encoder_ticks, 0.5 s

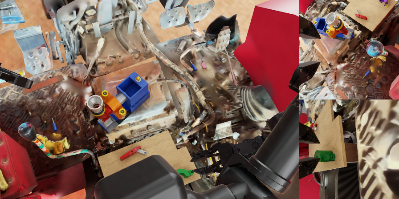R joints 38 -130 43 -127 150 43 16, 167 -241 131, 20 73 -66, -97 24 -3, 29. L joints 39 151 52 -70 -96 -66 63, 523 185 446, 7 -41 -91, 77 60 -22, 48. Camera 7 4 1167, 41 -16 -90, -38 -93 0
2484,570,2533,602,3751,2534,2232,29,2491,3770,2639,1251,959,1297,2763,48

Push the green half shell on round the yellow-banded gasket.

2498,573,2542,623,3764,2531,2222,28,2491,3770,2639,1251,959,1297,2763,48
